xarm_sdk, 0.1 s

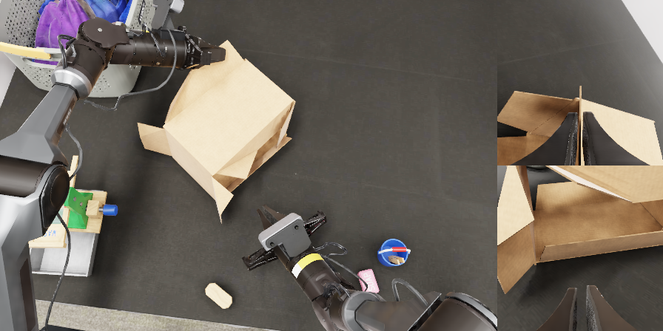R 298 -17 68, 70 56 -43, 63 -78 0, 6. L 561 103 177, 38 -78 -50, -52 -63 58, 3. Camera 85 -12 854, 36 4 -93, 12 -99 0
right.set_servo_cartesian([297.7, -16.9, 67.9, -180.0, -64.3, 38.7])
right.set_gripper_position(47)
left.set_servo_cartesian([561.3, 102.7, 176.9, 130.9, -40.0, -3.3])
left.set_gripper_position(23)

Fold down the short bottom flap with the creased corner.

right.set_servo_cartesian([303.1, -8.7, 62.7, -179.2, -63.5, 38.6])
right.set_gripper_position(0)
left.set_gripper_position(1)
